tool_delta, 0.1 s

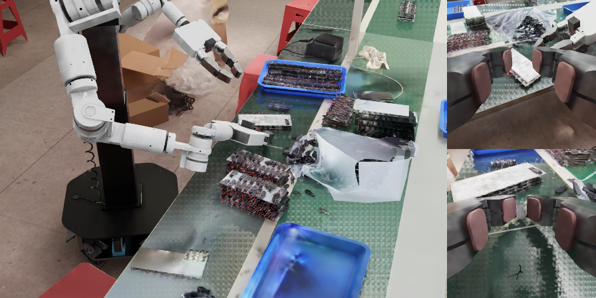R 148 1102 1718, 47 49 73, 83 3 -56, 20. L 41 960 1903, 67 46 -58, -67 4 -74, 45. Base. Camera 1131, 0 56 83, 100 0 0

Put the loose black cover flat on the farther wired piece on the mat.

R507504492488500506499 L500500500500500500502 B500500501
